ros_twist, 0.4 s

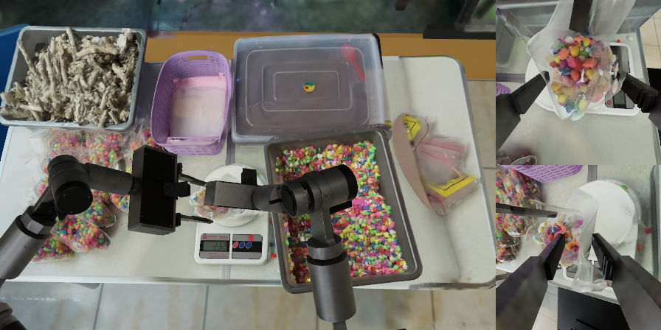R 478 -75 140, 25 41 -88, 7 -91 -40, 30. L 471 -16 112, 7 -64 -77, -99 -12 1, 74. Camera 239 -195 964, 35 11 -93, 8 -99 -8

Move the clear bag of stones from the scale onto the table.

right_twist: {linear: {x: -0.017, y: -0.031, z: 0.063}, angular: {x: 0.00, y: 0.00, z: 0.00}}
right_gripper: {position: 0.030}
left_twist: {linear: {x: 0.000, y: 0.000, z: 0.000}, angular: {x: 0.00, y: 0.00, z: 0.00}}
left_gripper: {position: 0.034}
